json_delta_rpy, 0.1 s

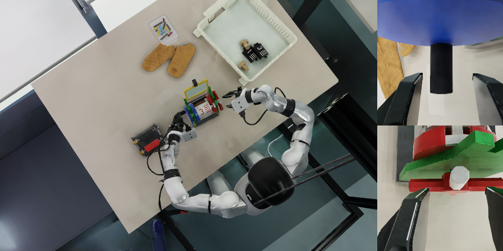R 335 -83 142, 37 62 -69, 90 -8 42, 36. L 394 105 69, 62 -64 -46, -55 7 -83, 35. Camera 188 191 1474, 11 -7 -99, -55 -84 0

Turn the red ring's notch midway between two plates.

{"right": {"position": {"x": 3.8, "y": 4.8, "z": -6.7}, "rotation": {"roll": -0.1, "pitch": 0.7, "yaw": 0.0}, "grip": 0.39}, "left": {"position": {"x": 1.2, "y": -2.2, "z": -1.2}, "rotation": {"roll": 0.1, "pitch": 0.1, "yaw": -0.1}, "grip": 0.39}}
